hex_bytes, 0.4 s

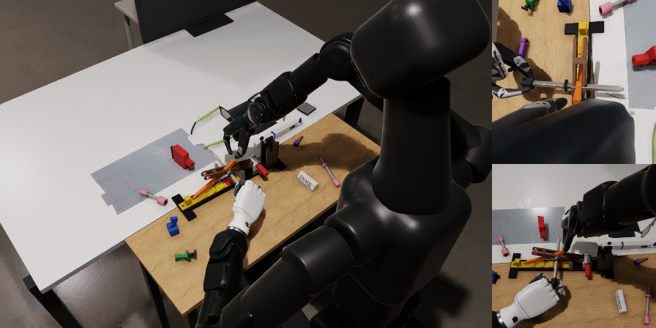R -33 945 897, -27 87 -41, -61 17 78, 17, tips -31 88 169, -32 131 176, -33 99 117, -52 101 114, -69 103 109. L -2 989 808, -25 41 88, 76 -48 44, 15, tips -7 92 172, -7 131 183, 6 98 122, 25 101 123, 44 103 122. Camera 1054, 0 74 68, 100 0 0

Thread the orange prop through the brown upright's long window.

800800800800800800C338008008008008008008008008008008008008008008008357FF854800800800FFF800800800800800800800800800800800800800800800
